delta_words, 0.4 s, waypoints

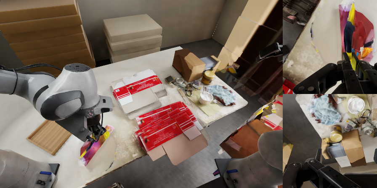R 519 321 470, -1 88 47, -100 0 -3, 87. L -207 577 257, -6 98 -17, -85 4 52, 10. Camera 720, 0 75 66, 100 0 0

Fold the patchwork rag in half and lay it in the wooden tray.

L left 32 up 20 away 16 tipaway 1 cw 1 close 9
